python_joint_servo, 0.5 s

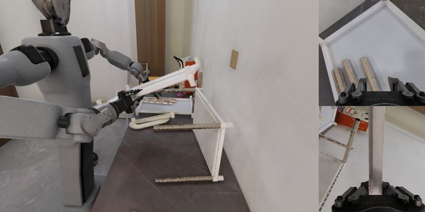R joints -128 4 65 121 -52 15 38, 400 -149 389, 48 88 7, -39 14 91, 21. L joints 147 -16 -82 -102 -45 21 14, 434 533 109, 64 -3 -77, -46 -82 -35, 39. Camera 514 -856 646, -5 91 -41, 100 6 0
right.servo_j([-2.238, 0.067, 1.129, 2.110, -0.899, 0.270, 0.657])
right.gripper.move(0.021)
left.servo_j([2.571, -0.273, -1.427, -1.786, -0.782, 0.363, 0.236])
left.gripper.move(0.039)

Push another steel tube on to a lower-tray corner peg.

right.gripper.move(0.000)
left.servo_j([2.476, -0.382, -1.368, -1.692, -1.137, 0.438, 0.262])
left.gripper.move(0.038)
